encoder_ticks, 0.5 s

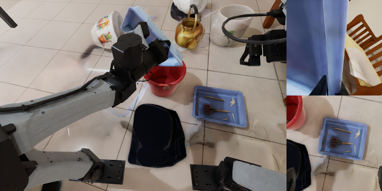R joints -13 77 97 -83 -5 -12, 275 -281 438, 46 -2 -89, 0 -100 2, 98. L joints -34 82 50 26 2 -48, 383 -30 411, 81 -58 -11, -32 -58 75, 10. Camera -3 0 712, 51 11 -85, 6 -99 -9
1898,2924,3156,1099,1991,1908,98,1665,2977,2616,2340,2073,1498,10

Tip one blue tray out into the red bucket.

1898,2924,3156,1099,1991,1908,98,1707,2967,2889,1953,2116,1540,0
